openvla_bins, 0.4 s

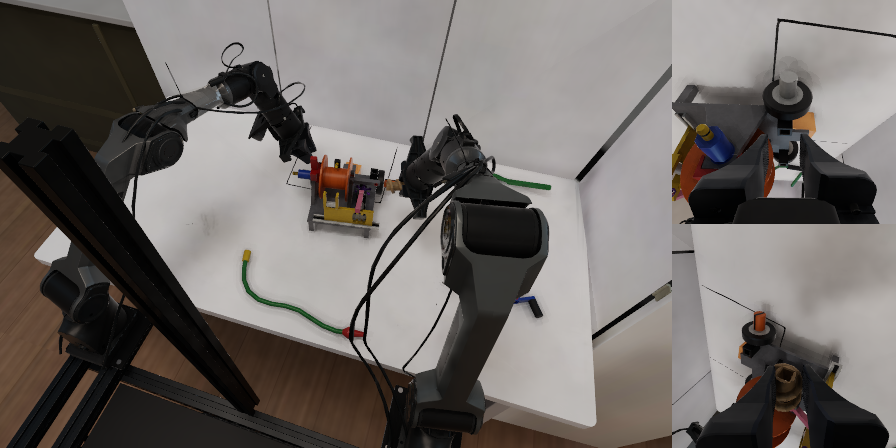R 146 -78 862, -20 18 96, 0 98 -19, 24. L -64 -164 962, 48 57 67, 14 -80 58, 28. Camera 799, 0 -57 -82

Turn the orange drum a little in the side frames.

124 129 145 124 131 138 0 128 128 128 128 128 128 73
